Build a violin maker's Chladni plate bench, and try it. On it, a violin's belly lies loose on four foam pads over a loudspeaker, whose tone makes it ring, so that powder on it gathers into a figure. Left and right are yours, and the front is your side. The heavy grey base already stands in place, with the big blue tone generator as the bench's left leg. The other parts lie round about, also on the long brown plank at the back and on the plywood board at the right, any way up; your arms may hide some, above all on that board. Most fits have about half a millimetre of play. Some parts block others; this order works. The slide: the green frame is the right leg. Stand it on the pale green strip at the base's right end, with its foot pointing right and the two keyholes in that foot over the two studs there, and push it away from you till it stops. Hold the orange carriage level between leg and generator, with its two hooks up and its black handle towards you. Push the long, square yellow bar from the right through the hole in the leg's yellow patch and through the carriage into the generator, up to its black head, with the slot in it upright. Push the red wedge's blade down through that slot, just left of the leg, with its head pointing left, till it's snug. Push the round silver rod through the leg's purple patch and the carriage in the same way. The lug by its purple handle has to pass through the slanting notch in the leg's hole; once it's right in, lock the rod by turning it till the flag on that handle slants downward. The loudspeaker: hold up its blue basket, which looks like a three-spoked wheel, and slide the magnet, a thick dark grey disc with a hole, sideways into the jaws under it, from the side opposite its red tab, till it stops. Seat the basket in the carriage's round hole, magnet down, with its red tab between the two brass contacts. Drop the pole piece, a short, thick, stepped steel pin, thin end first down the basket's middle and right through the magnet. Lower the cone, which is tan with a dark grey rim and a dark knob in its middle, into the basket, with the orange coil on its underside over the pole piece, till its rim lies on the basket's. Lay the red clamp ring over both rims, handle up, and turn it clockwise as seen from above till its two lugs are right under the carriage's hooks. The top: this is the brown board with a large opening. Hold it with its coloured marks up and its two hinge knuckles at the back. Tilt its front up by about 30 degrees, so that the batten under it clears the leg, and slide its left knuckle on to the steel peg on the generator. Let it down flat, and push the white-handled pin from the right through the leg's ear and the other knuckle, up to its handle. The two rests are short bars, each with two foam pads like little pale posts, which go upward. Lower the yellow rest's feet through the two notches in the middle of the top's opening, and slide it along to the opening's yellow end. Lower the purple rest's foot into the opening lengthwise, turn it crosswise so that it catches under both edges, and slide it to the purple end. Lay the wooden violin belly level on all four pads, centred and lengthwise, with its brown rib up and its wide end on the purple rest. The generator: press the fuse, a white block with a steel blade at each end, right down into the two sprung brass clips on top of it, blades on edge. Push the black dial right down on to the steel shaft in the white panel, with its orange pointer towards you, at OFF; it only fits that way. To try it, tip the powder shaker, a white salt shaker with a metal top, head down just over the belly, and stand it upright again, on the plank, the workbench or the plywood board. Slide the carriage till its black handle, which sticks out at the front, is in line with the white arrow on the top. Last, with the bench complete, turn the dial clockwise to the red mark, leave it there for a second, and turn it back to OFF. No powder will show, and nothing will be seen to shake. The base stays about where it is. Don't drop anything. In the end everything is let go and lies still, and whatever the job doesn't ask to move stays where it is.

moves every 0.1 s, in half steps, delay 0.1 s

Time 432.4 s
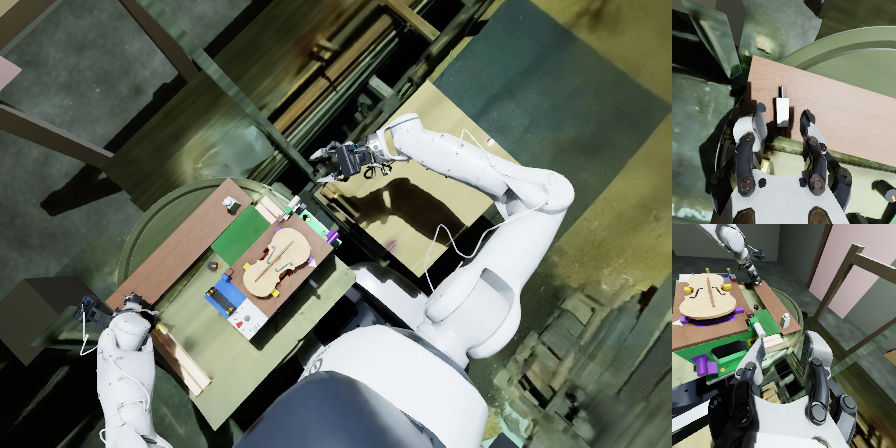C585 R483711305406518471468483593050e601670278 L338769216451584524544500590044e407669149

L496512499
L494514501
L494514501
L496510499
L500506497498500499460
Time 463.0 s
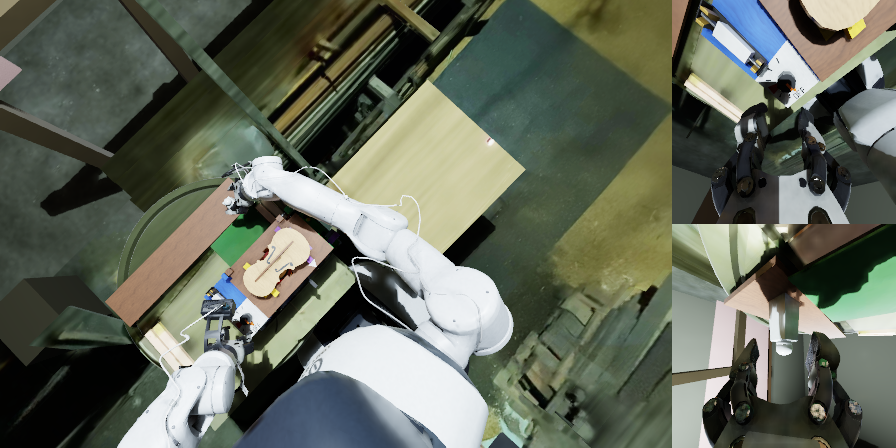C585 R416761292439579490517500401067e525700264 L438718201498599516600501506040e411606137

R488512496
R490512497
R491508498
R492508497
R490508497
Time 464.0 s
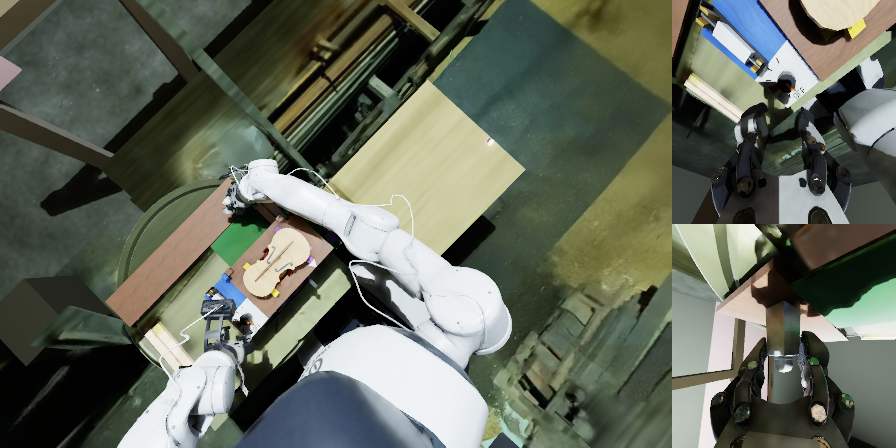C585 R412766292439579490517500401043e520697264 L438718201498599516600501506040e411606137

R498500499500500500460
R498500499500500500460
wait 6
R499474502
R498446503
R492414507
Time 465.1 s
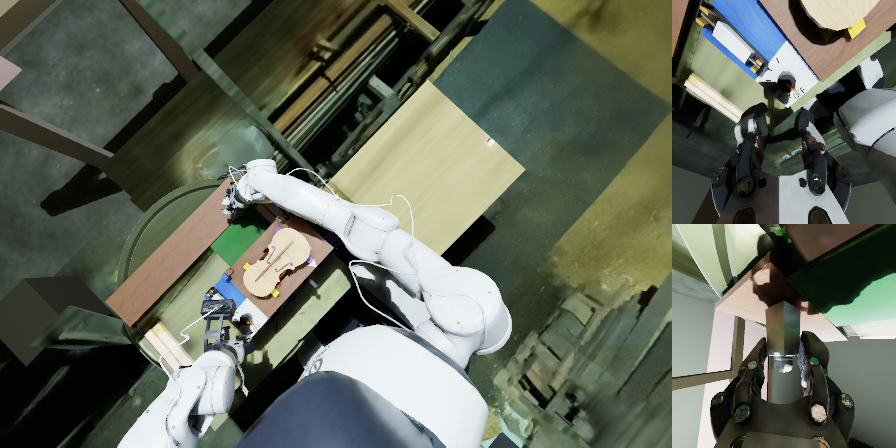C585 R412761291440579490517500401043e520697264 L438718201498599516600501506040e411606137

R493400510
R494388508498500509490
R498382509498500516490
R508384503496500522490e523520493
R514388498495498526490e527524488
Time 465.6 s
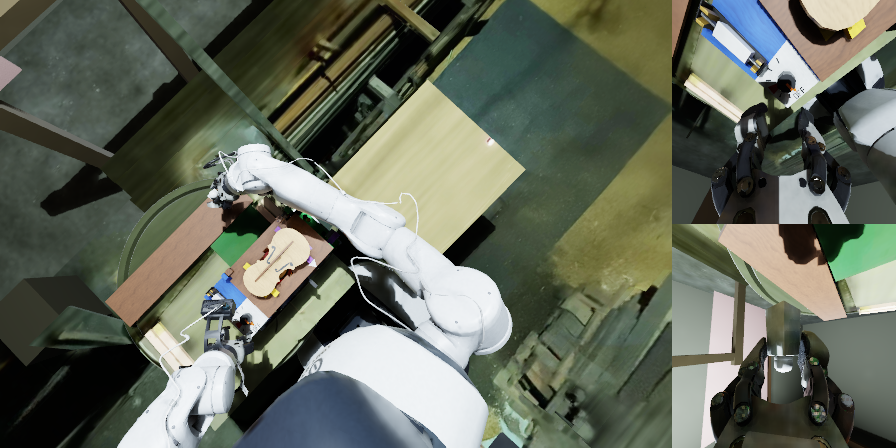C585 R411736292435575488518500402043e524698266 L438718201498599516600501506040e411606137

R521390489494498528490
R529394485494498528490
R540400477494498528490
R549406472495498529490
R559414462494498531490
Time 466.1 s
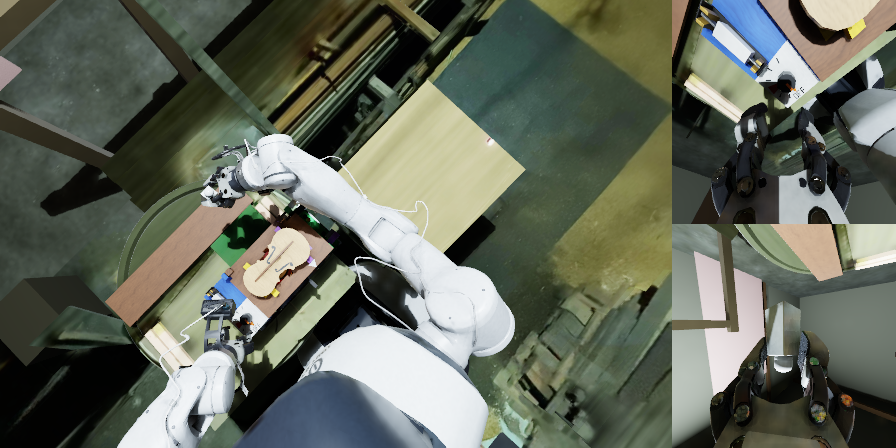C585 R417708287419555482521499402043e533705262 L438718201498599516600501506040e411606137

R566422457493498530490
R573434450493498530490
R577442445494498531490
R572464449496498525490
R562478454495498519490
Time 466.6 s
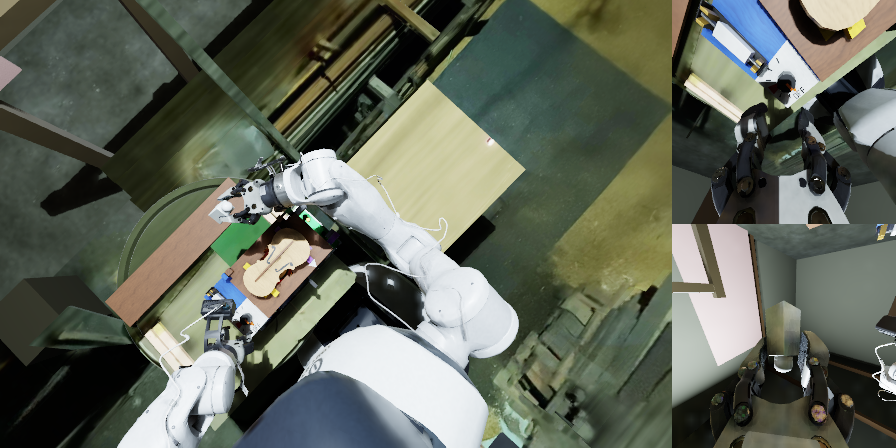C585 R434689274407530477524499403043e549713253 L438718201498599516600501506040e411606137

R558482456494500518490
R538490473497500510490
R537494471497500510490e548504474
R547488461498498516490e565502461
R554496456498498513490
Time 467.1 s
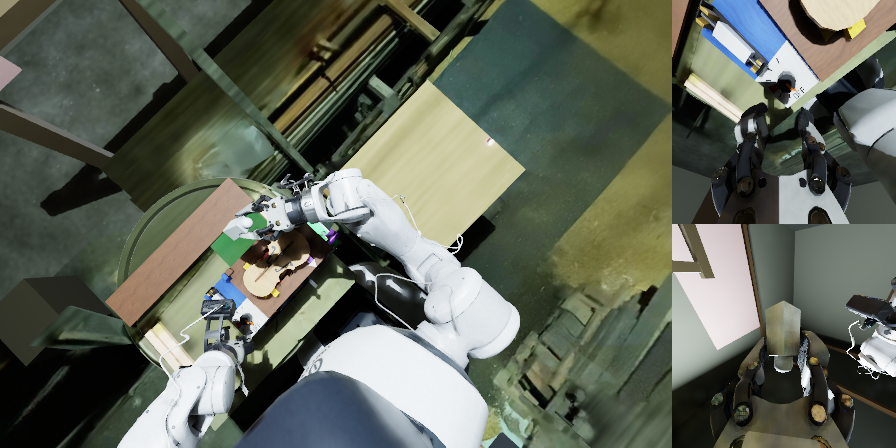C585 R447684263404513475526499403043e563716242 L438718201498599516600501506040e411606137

R536500472497500508490
R530500477497500508490
R531498476498500509490e547492478
R528500476500500507490e552488484
R523506480500498503490
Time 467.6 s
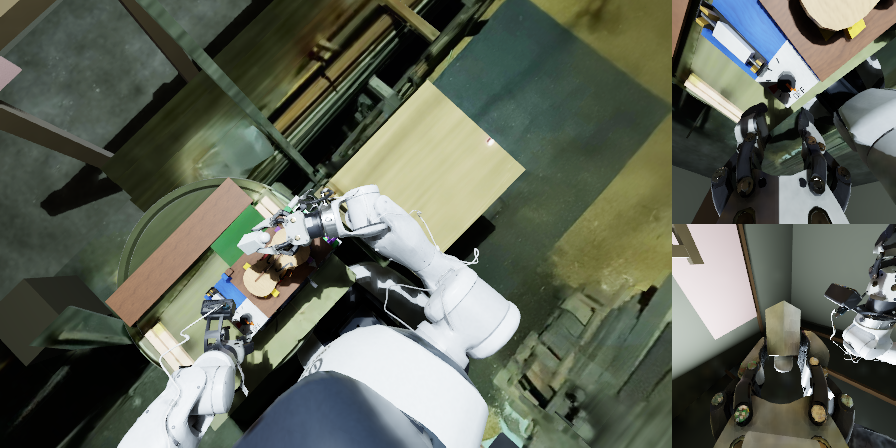C585 R454684257403505474526499403043e573716234 L438718201498599516600501506040e411606137

R521504483499498504490
R517500488
R513500490e530490503
R512498491500500503490e533488510
R512502487500498503490
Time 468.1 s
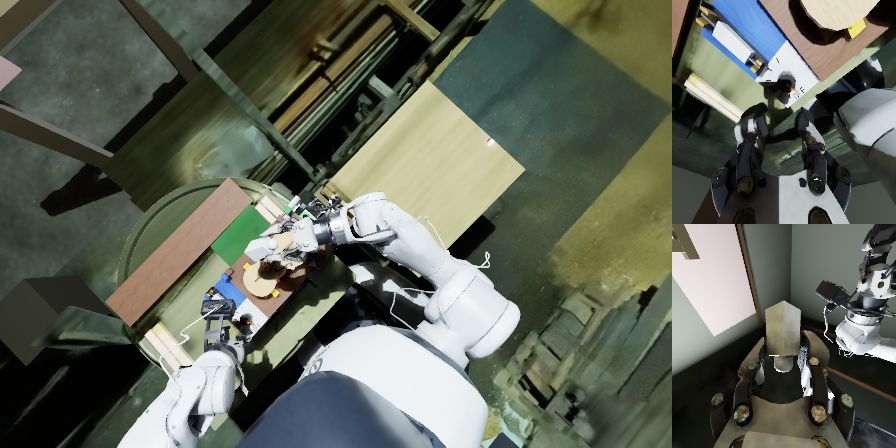C585 R458684254403501474526500403043e580714231 L438718201498599516600501506040e411606137

R512502487
R509500492
R505498496e518492509
Re516492512
R502502497
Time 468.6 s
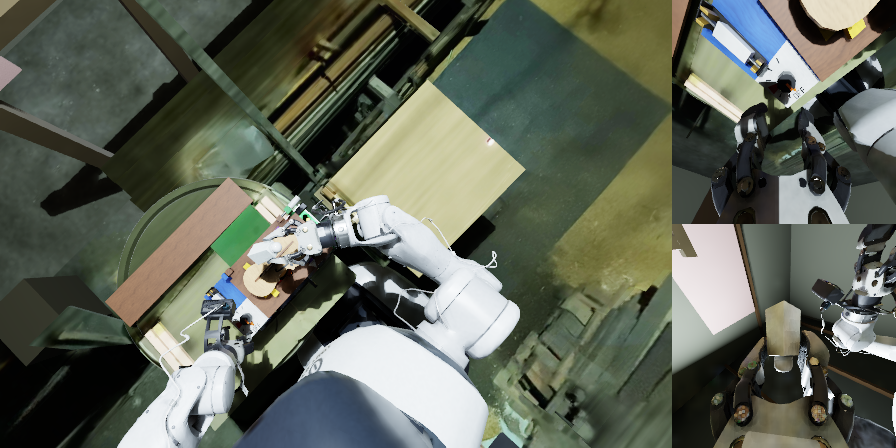C585 R460684253404501474526499404043e583713231 L438718201498599516600501506040e411606137

hold
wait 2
R501500498539500512490
R501500498577500524490
R502498501586500525490e519490525
R500500503589500525490e548472566
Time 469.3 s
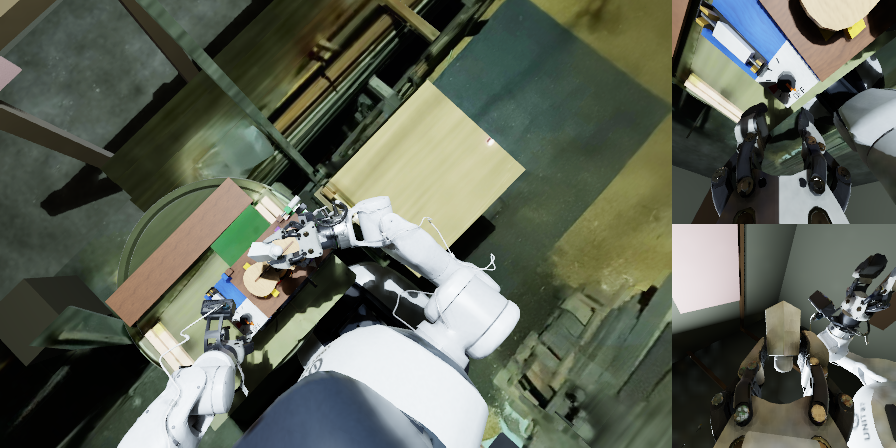C585 R460683253403499475522543413043e585712233 L438718201498599516600501506040e411606137

R502506494593496523490
R503506492591496522490
R501504496591498522490
R501504496590498523490
R502502494589498522490
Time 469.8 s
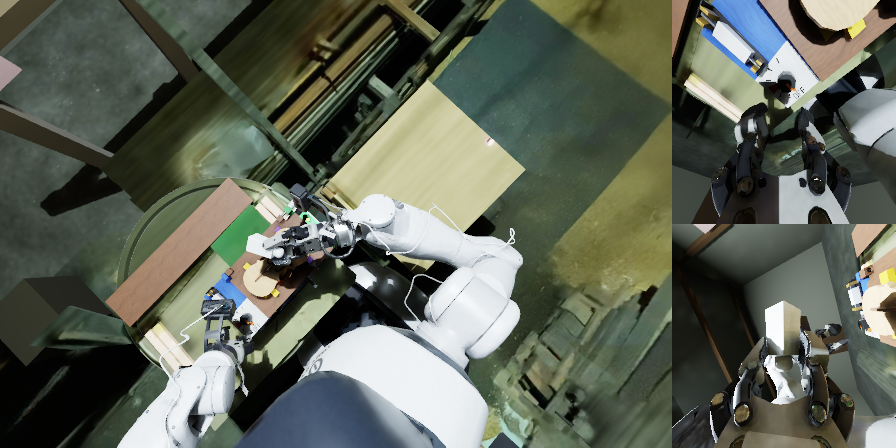C585 R460684253403499474505597478043e594704248 L438718201498599516600501506040e411606137

R501504496589498522490
R501498496589498525490
R500500497587498524490e507484520
R500502500589500522490e505488514
R500498500589500525490
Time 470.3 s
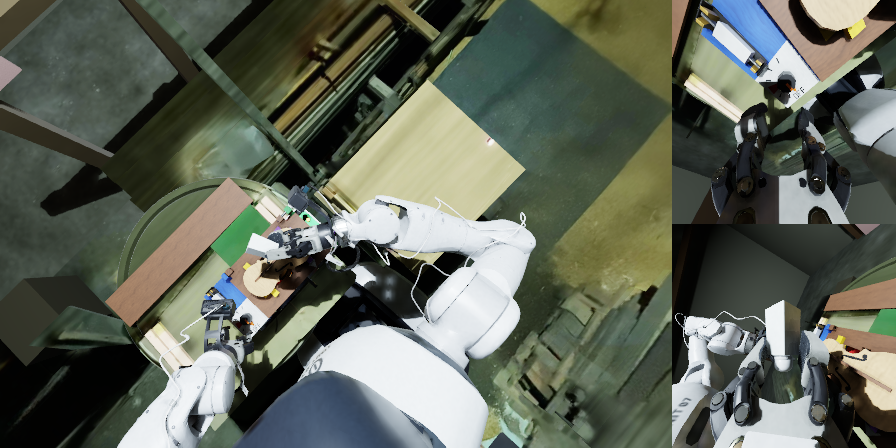C585 R460685252404501473484580558043e597697256 L438718201498599516600501506040e411606137

R500496497589500525490
R500498497587500524490
R501496498587498524490
R500496500587500524490
R502520497544498528490e497520470
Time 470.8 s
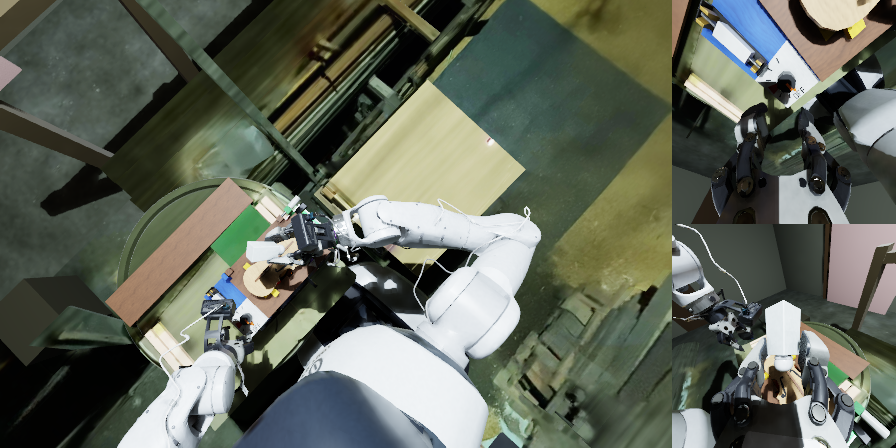C585 R460685253403501474474505596043e598696257 L438718201498599516600501506040e411606137

R504544491500492533490e492538448
R502568501484494528490
R502560501486494522490
R500544503491496516490
R500530503493498515490
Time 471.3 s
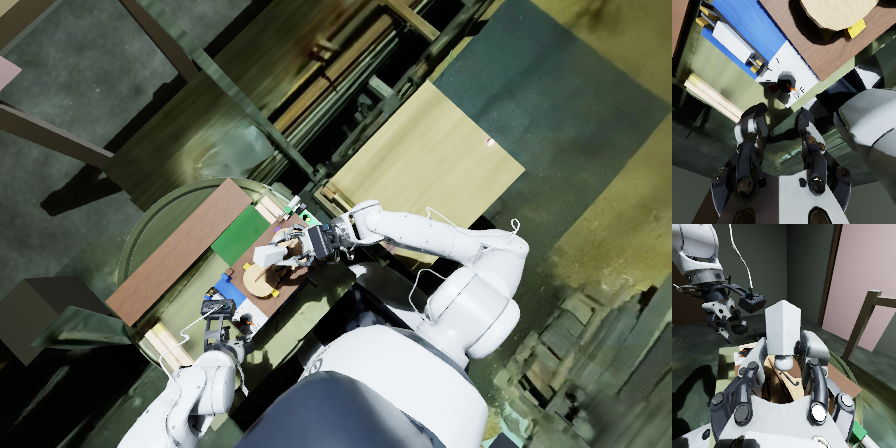C585 R461696251408477468467501594043e595702250 L438718201498599516600501506040e411606137

R502526501493498515490
R500524500494498511490
R499520502496498509490
R499510502497498508490
R499510502496498505490e492500514
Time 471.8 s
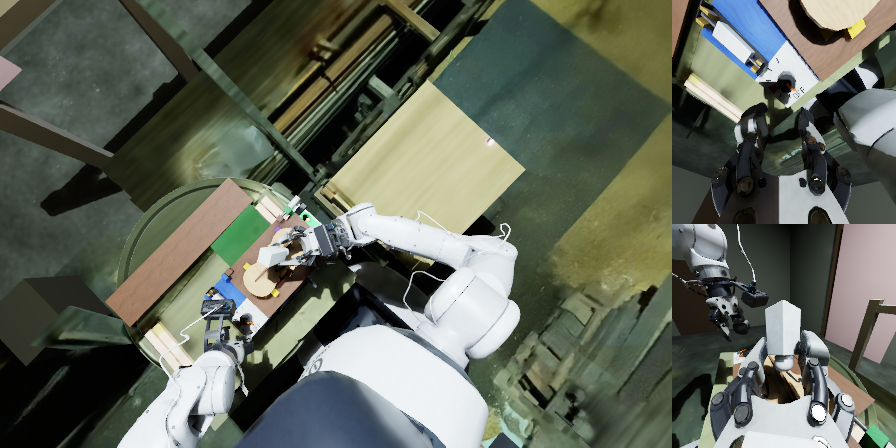C585 R461701251412467467464501593043e591706247 L438718201498599516600501506040e411606137

R499510502497498508490e492500517
R502514501498498506490
R499514502498500506490
R499508502498500506490
hold
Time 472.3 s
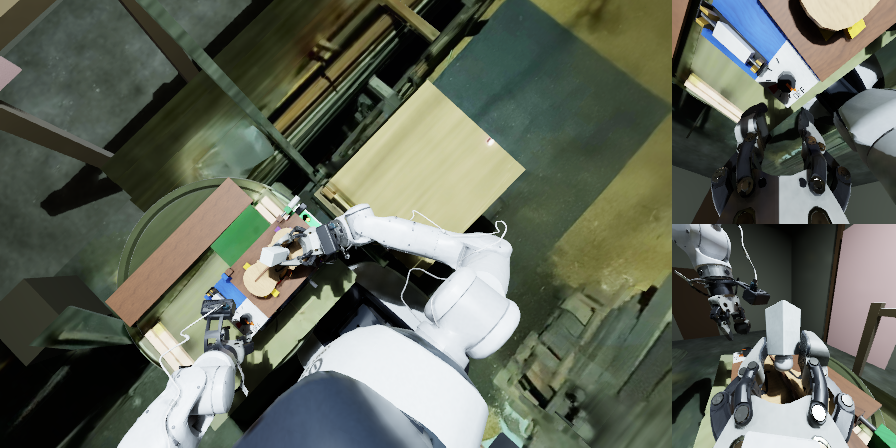C585 R462705250414462466463501593043e589706249 L438718201498599516600501506040e411606137

Re498498509
Re500496510
hold
hold
hold
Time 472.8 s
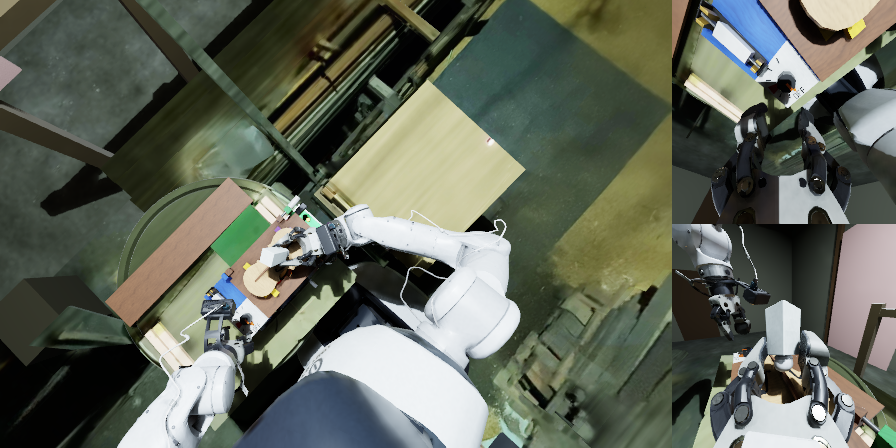C585 R461705251414461466463501593043e589706250 L438718201498599516600501506040e411606137

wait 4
R499476502505504486490
R496452505511506473490
R500428500513506470490
R500426500514508468490
R500424497514508468490
R500426497515508467490
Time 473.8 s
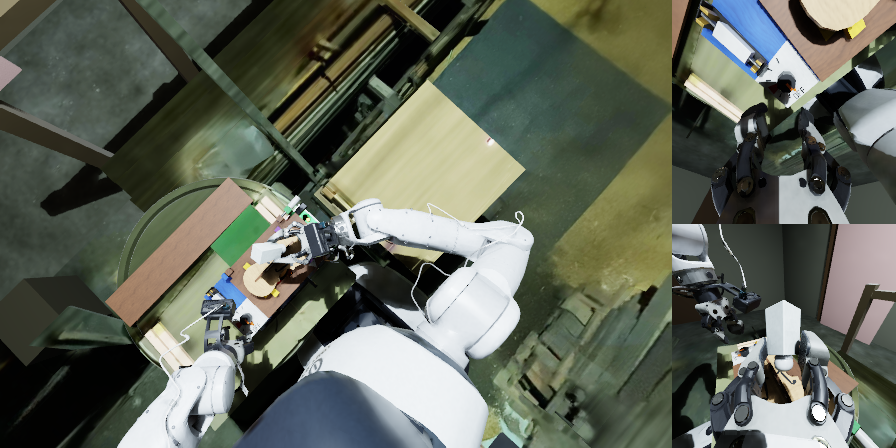C585 R460692253405488471471503596043e597698255 L438718201498599516600501506040e411606137

R501452496472502471490
R502476494430498477490
R501498498414500477490
R500496500413500476490
R500500500411500475490
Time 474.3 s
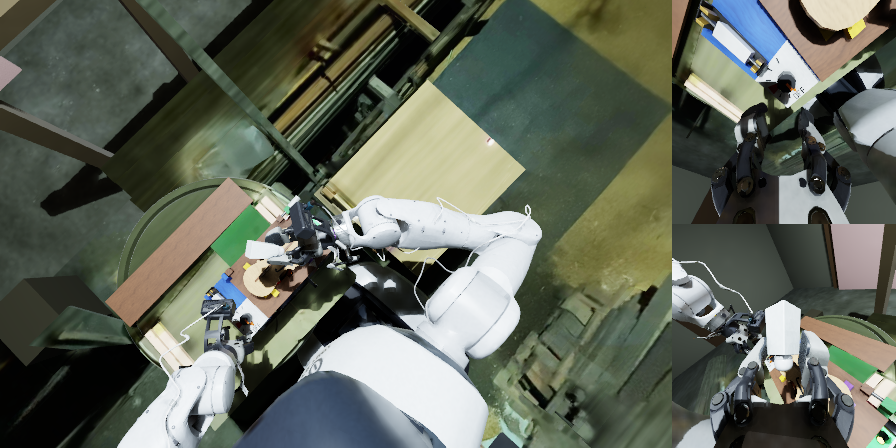C585 R460685252404501473479561576043e598695258 L438718201498599516600501506040e411606137

R500500503413500476490e488532463
R502498501413500476490e486538456
R500496503411502478490
R500498500411500478490
R500498500413500476490
